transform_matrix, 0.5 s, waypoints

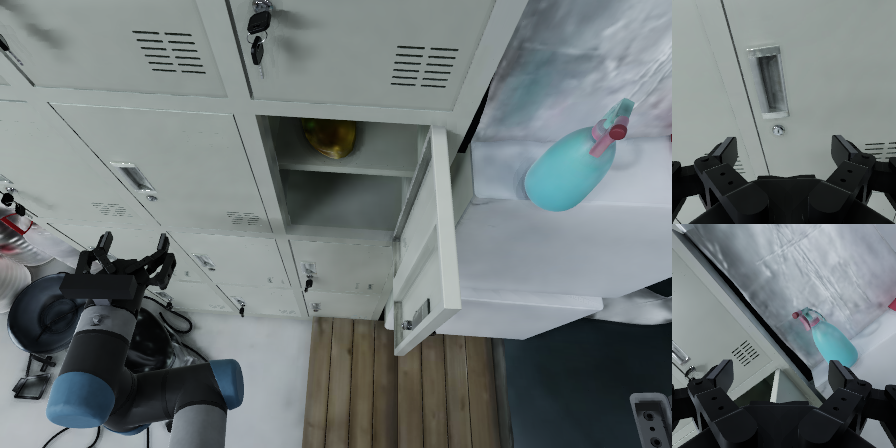R 374 -118 769, 100 7 1, 6 -76 -64, 85. L 602 510 445, 95 13 -29, 9 -99 -14, 85. Camera 349 140 1120, 41 3 -91, 7 -100 0
right matrix: 0.039 0.061 0.997 0.374 -0.644 -0.762 0.072 -0.118 0.764 -0.645 0.010 0.769; gripper: 0.085
left matrix: 0.305 0.090 0.948 0.602 -0.103 -0.987 0.127 0.510 0.947 -0.137 -0.292 0.445; gripper: 0.085

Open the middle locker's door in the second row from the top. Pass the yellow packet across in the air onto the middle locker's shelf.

right matrix: 0.108 0.118 0.987 0.438 -0.254 -0.957 0.142 0.062 0.961 -0.266 -0.073 0.737
left matrix: 0.000 0.260 0.966 0.668 -0.001 -0.966 0.260 0.576 1.000 -0.001 0.000 0.471
